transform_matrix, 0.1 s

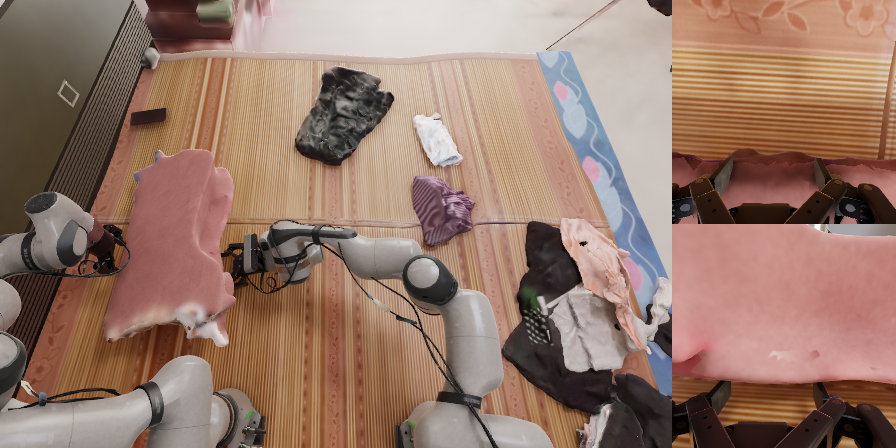R 414 398 58, -17 97 -19, 98 17 -2, 89. L 423 698 82, -2 1 -100, 99 13 -2, 89. Camera 75 5 1134, 44 1 -90, 6 -100 2
right matrix: -0.010 0.985 -0.174 0.414 0.193 0.172 0.966 0.398 0.981 -0.024 -0.191 0.058; gripper: 0.089
left matrix: -0.131 0.991 -0.025 0.423 0.991 0.131 0.006 0.698 0.009 -0.024 -1.000 0.082; gripper: 0.089

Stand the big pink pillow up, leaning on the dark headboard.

right matrix: 0.002 0.989 -0.149 0.417 0.176 0.147 0.973 0.411 0.984 -0.028 -0.174 0.090
left matrix: -0.116 0.993 0.005 0.429 0.992 0.116 -0.058 0.695 -0.058 -0.002 -0.998 0.057
